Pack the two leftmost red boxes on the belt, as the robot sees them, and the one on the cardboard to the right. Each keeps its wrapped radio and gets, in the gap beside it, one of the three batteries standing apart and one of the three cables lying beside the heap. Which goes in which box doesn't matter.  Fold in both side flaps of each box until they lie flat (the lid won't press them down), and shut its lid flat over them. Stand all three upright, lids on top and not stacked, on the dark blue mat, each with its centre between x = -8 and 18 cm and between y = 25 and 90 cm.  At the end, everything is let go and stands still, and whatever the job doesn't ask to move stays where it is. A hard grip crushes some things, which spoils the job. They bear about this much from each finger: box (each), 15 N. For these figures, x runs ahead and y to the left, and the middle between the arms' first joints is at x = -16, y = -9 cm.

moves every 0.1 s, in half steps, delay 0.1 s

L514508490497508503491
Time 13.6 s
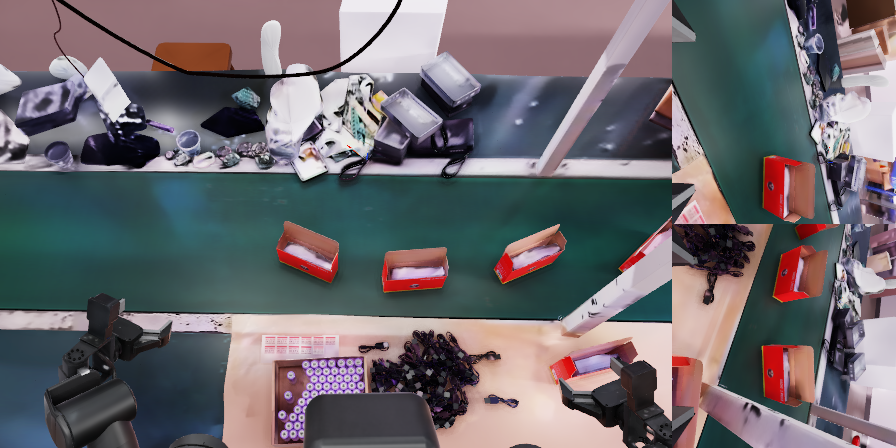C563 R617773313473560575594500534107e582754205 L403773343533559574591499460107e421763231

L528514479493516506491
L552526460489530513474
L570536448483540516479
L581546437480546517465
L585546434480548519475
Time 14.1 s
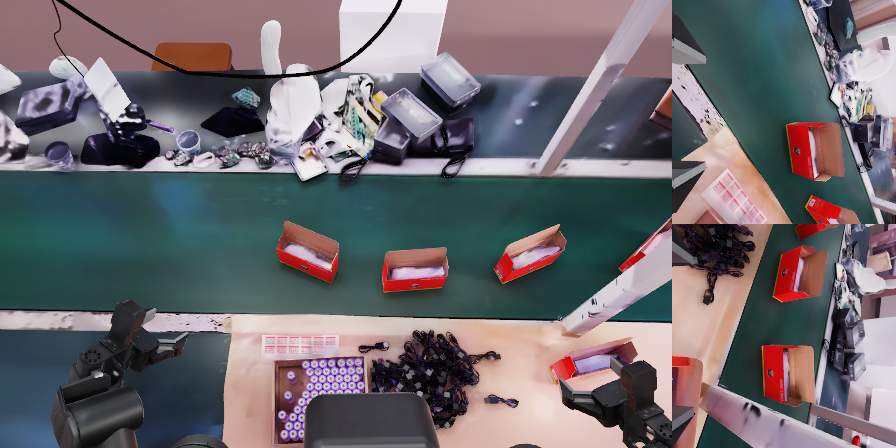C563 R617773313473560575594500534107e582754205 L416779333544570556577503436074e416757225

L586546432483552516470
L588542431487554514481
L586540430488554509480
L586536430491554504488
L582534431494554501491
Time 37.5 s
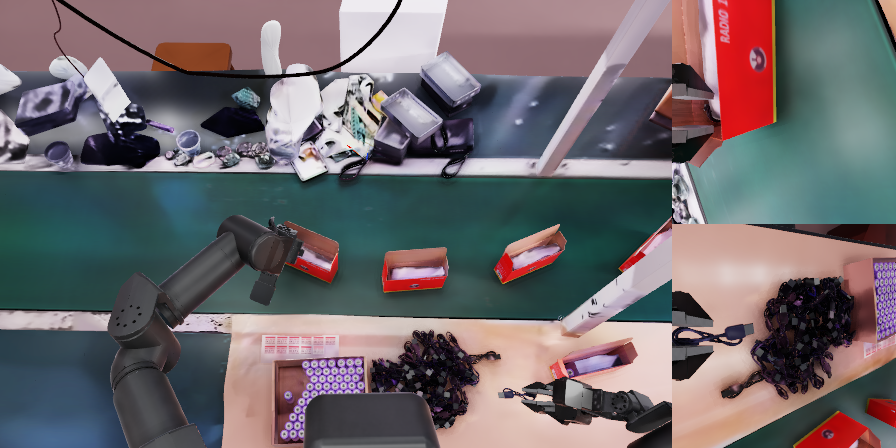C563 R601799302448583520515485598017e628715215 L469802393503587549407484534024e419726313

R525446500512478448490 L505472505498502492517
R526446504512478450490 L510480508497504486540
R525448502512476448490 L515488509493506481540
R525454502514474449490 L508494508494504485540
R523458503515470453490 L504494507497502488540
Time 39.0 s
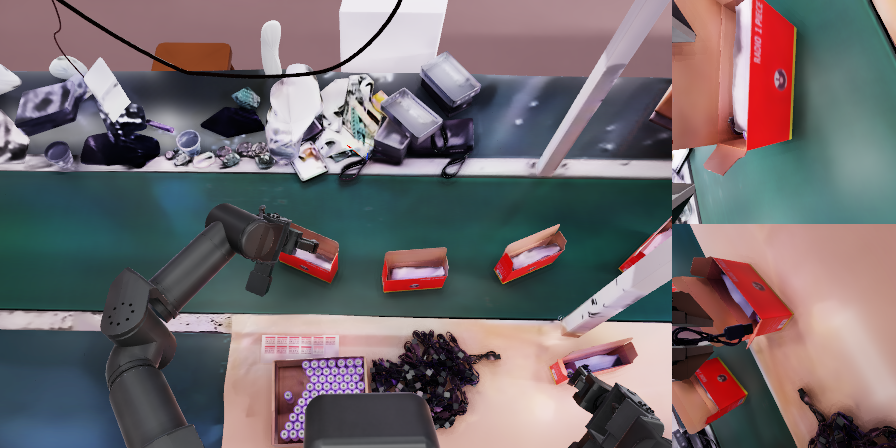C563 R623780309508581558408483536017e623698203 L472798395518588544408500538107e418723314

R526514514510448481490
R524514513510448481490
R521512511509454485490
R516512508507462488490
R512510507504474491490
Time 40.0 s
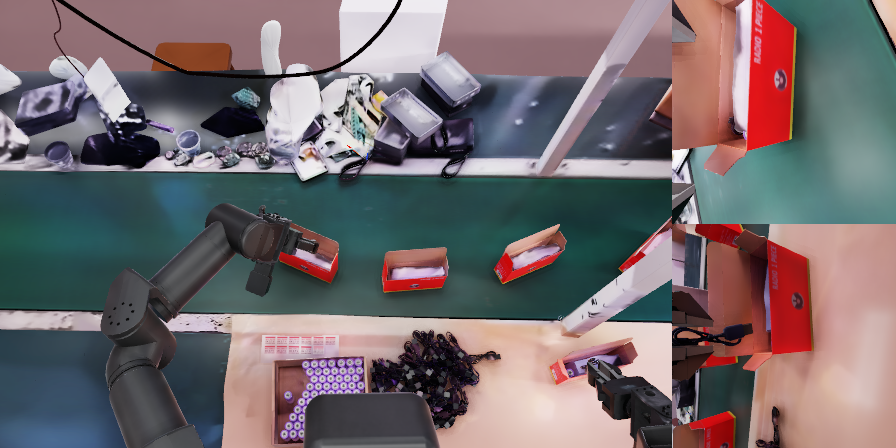C563 R630783314489574566401500484017e626696207 L472798395518588544408500538107e418723314

R495516512 L492508508
R489530523 L485514516
R487532524500498498490 L486526512
R490528519 L493534506
R495526512 L498538499
R497522505 L499538496
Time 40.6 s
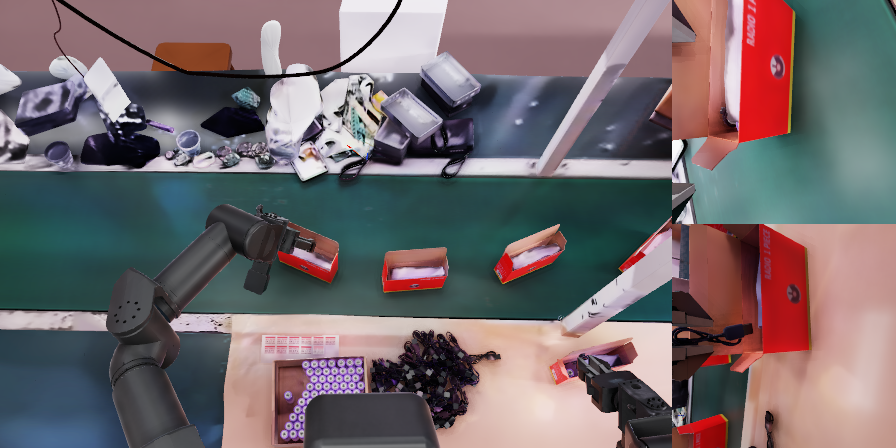C563 R628790318489574566401501483017e629699212 L470804397518588544408499538107e420724314

R497520505 L512520491
R494518508 L523504486
R494520508500500502490 L533492484
R498524507499500506490 L536490481
R501528504498500509490 L538500480
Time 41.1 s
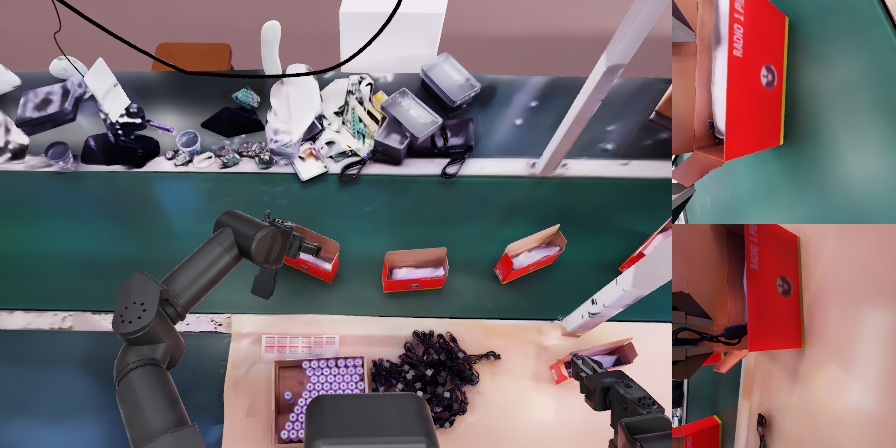C563 R627796319488574566401499483017e631701216 L476805395517588544407499538107e422727314

R503530503498500511490 L531510484
R505530503498500511490 L524520488
R505528503498500511490 L520526489
R502516501 L514522490
R502506501 L510516491
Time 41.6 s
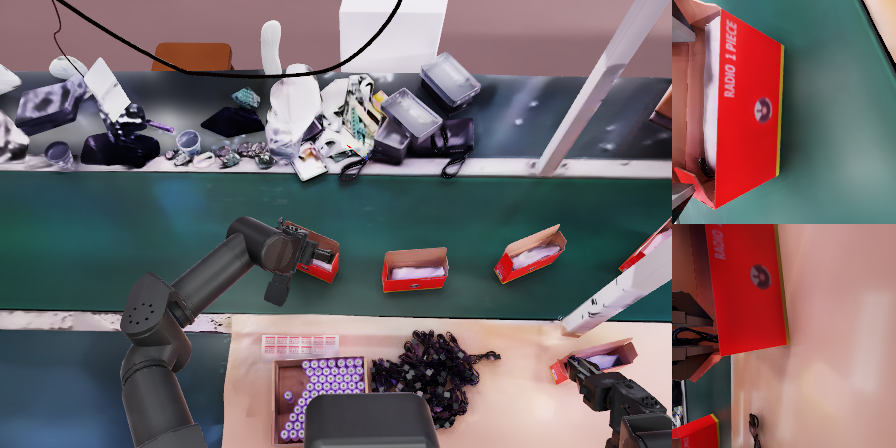C563 R628802319482574565402490483017e633703220 L482808392518588544408500539107e424728314

L511486493
L511460493
L512450497
L512454497
L520476491
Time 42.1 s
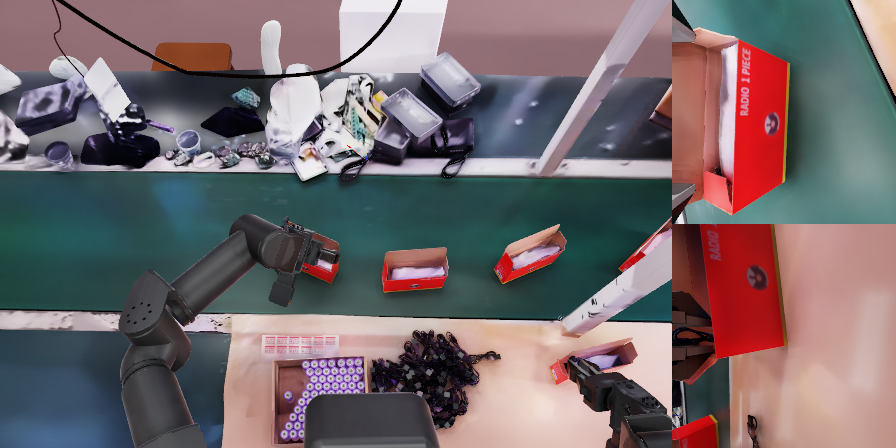C563 R628802319481574565402490483017e633703221 L485801390517588543408499538107e424728314

L528490489
L526512488
L520528489
L505534495
L496532499
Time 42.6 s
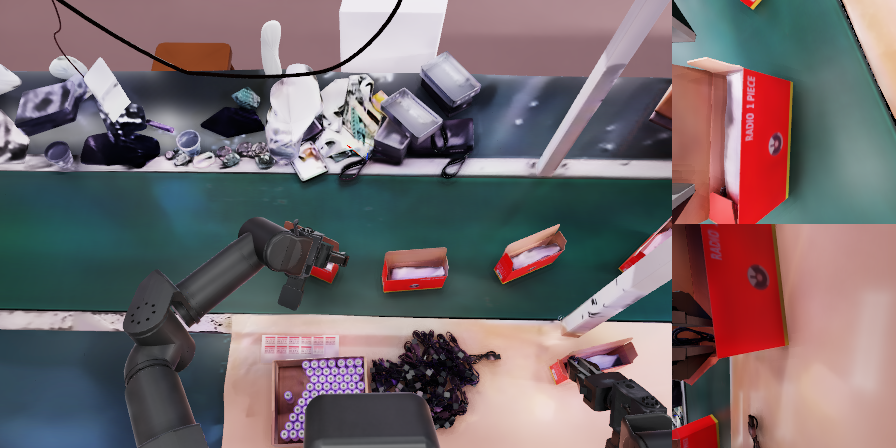C563 R628802319481574565402490483017e633703221 L490803388518588544408500539107e425729314

L479516507
L468504512
L459506518
L459514518
L468524512501498504500
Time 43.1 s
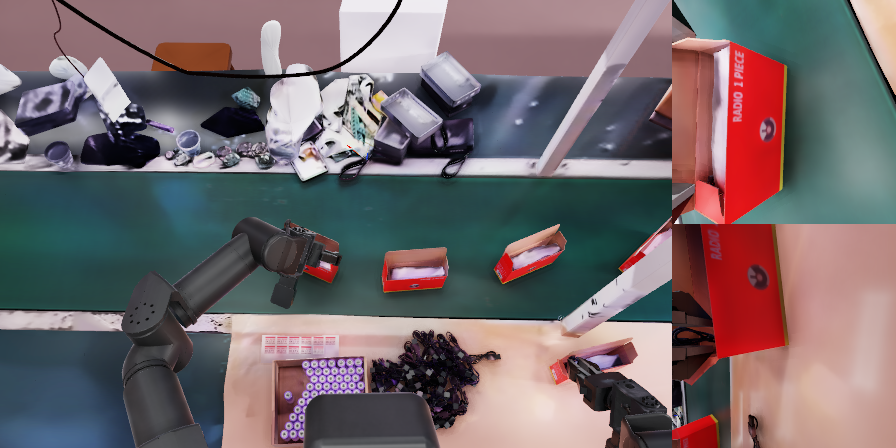C563 R628802319481574565402490483017e633703221 L484806391518588543408500539107e424729314

L476526510503498505500
L488516503
L497510497
L501486498
L501468498
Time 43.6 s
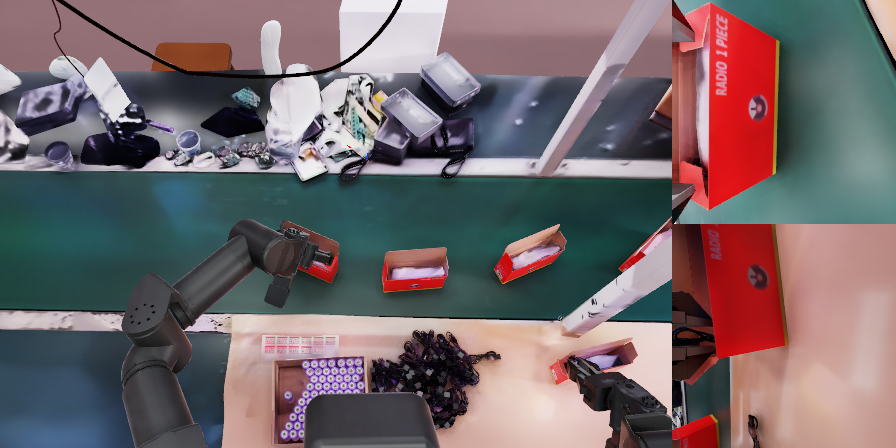C563 R628802319481574565402490483017e633703221 L481808392516588544408497538107e424728314

L502434500496496501482
L500414500492492500482
L503412505492492500468e507478513
L501424504492490500478e514482513
L502448501493492498478
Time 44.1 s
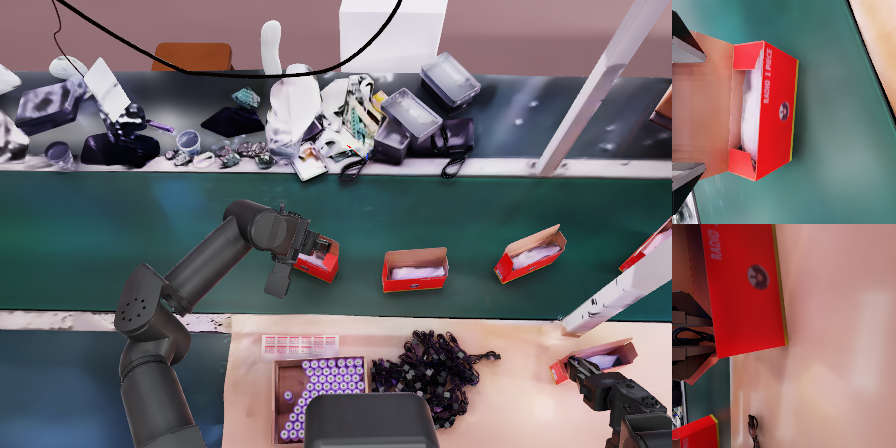C563 R628802319481574565402490483017e633703221 L482790390512591538405499533074e424724316

L499464502496494499488
L498484500498498500494
L500494502
hold
hold
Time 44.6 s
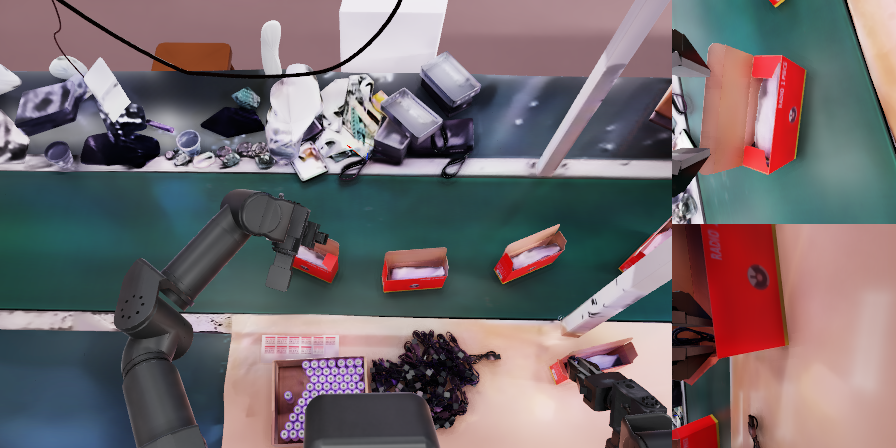C563 R628802319481574565402490483017e633703221 L481786391512592537405500531063e426721318

R502500500500500500514 L510500524
R504500501500500500507 L522500546
L524498550
L517500543
R500484500 L509514529
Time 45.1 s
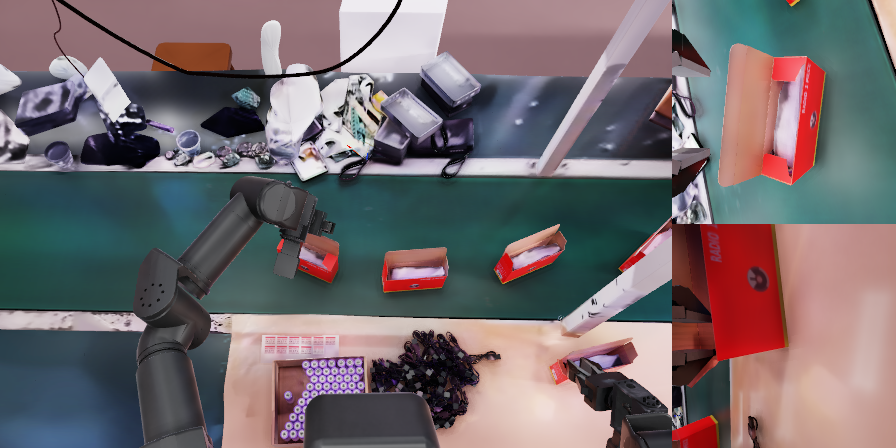C563 R629802319481574565402490483024e633703221 L486786400512592537405500531063e434718321

R500470500 L504526517
R505472503492498494525 L499536506
R507480504485494489525 L498538500
R507486513480490484540 L492528483
R510496514475490481540 L487514470
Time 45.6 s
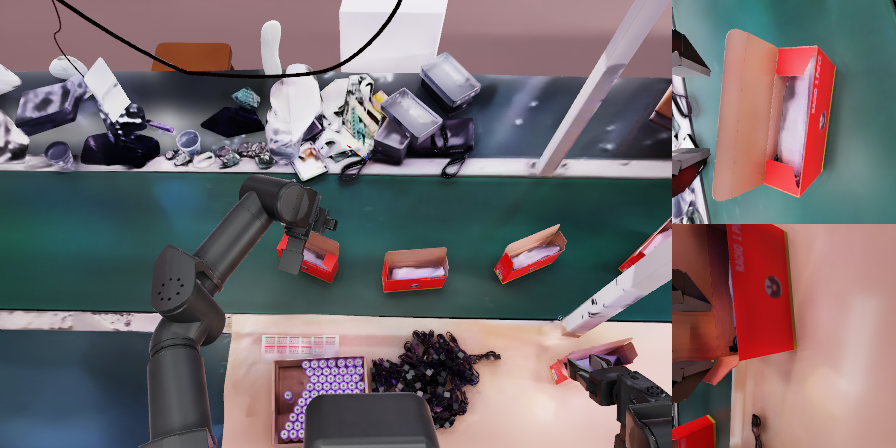C563 R630798320485581556402495481055e634700223 L487792401511592537405499531063e437719322

R508496515480492486540 L480506460
R505496511487494491535 L478508454
R505500503492496494521 L479520456
R502500501498498499510 L482528461
L486540466
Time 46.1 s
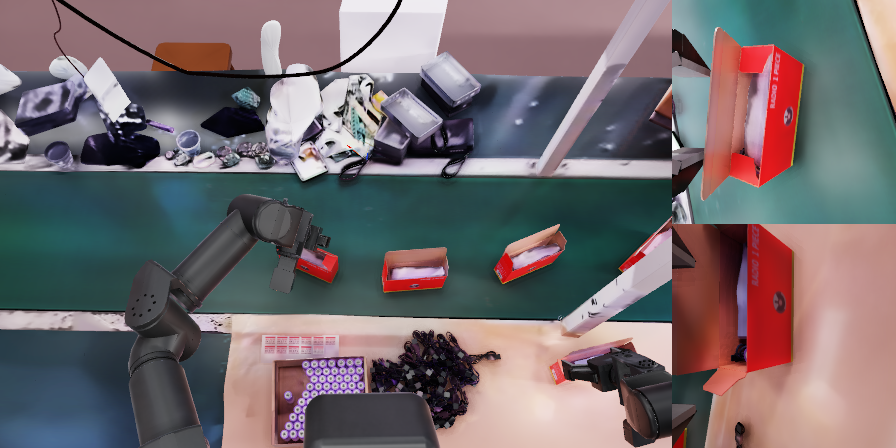C563 R631797322488588547403500476106e636699230 L482795391512592538405499531063e427725317

L487548472
L492546483
L496538493
L498520499
L500510498
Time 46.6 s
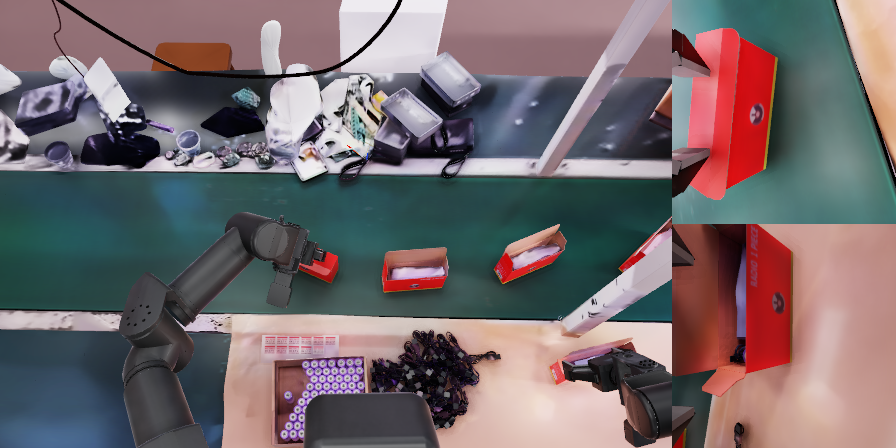C563 R631797322488588546403500476106e636699230 L480804388512592537405499531063e424729314

L500486498498498500500
L500470498
L501466504495488497500
L499474504490476494500
L499486504485462491500
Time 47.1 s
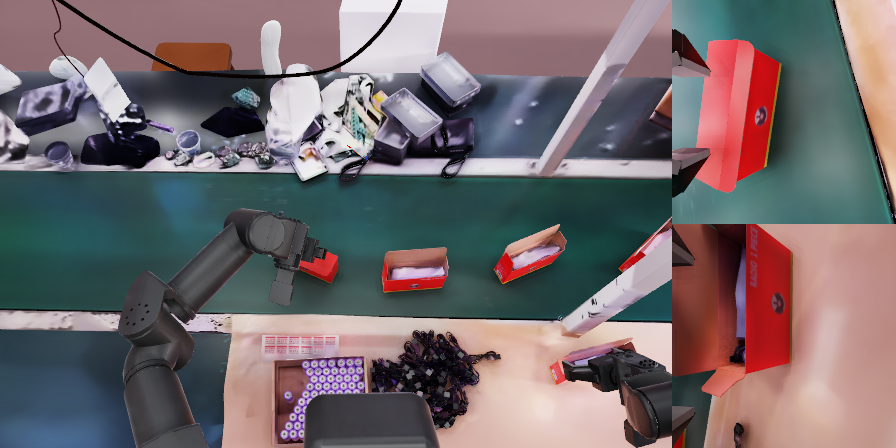C563 R631797322488588546403500476106e636699230 L480798387510594534403502522063e425728315

L500492502481454490500
L500498500477450489500
L500498500477450489500
L500500500477450489500
L500502500477448489500
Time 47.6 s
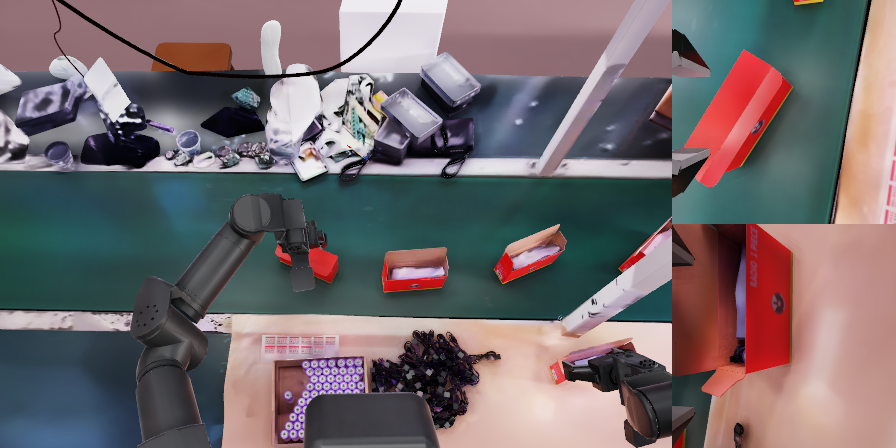C563 R631797322488588546403500476106e636699230 L480796388506598518403511477063e430731315

L500502500477448489500
L501502498477450489500
L501502498477450491500
L502504500477448491500
L504502499479450489500
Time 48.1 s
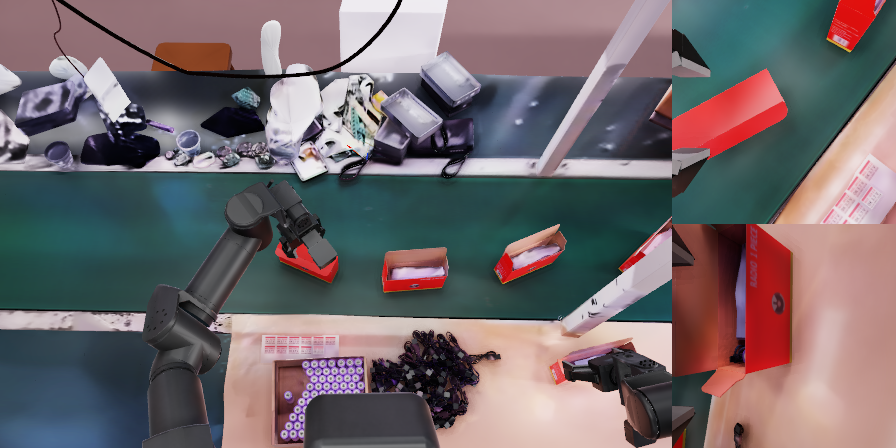C563 R631797322488588546403500476106e636699230 L480796388510599502426508433063e435734314

L501502498479450489500
L501502498481458490500
L503502497484464492500
L501502498486474495500
L500504498491484496500e497490505
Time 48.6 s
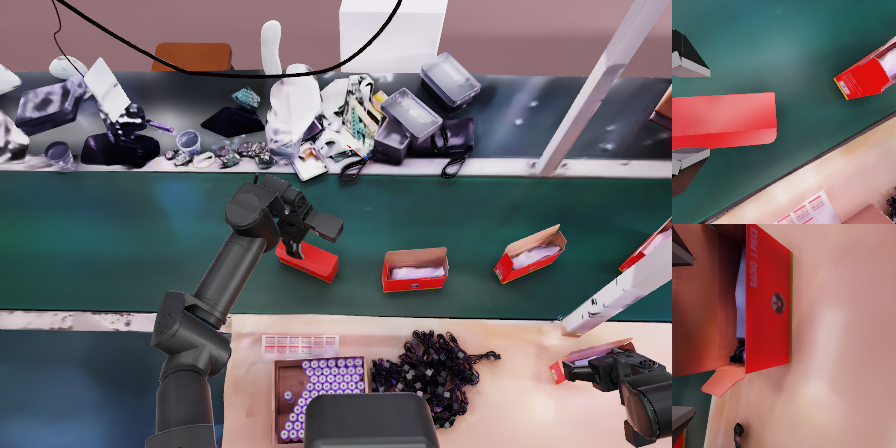C563 R631797322488588546403500476106e636699230 L481795388519598491454501411063e437736314

L500502500496492499500e493490504
L490502502
L496502501
L496502501
L496502501
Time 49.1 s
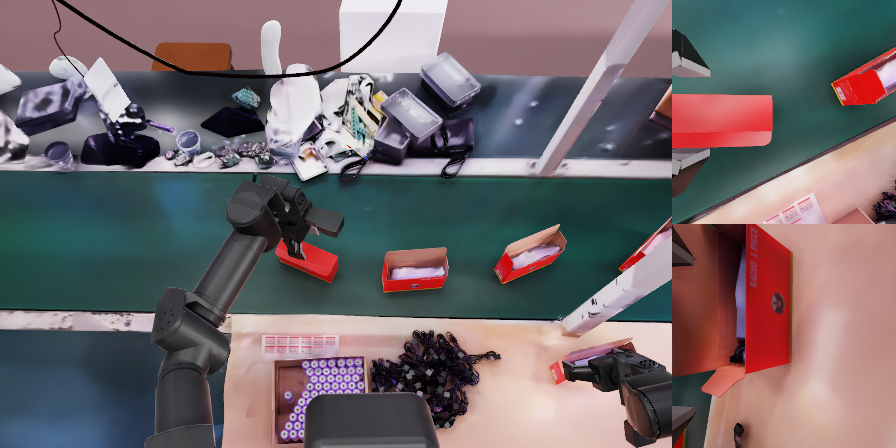C563 R631797322488588546403500476106e636699230 L481796388520597490457499410063e438735315

hold
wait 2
R490508502 L498524500
R483516504 L498548499
R482528502 L501558494
R490534500 L502558493
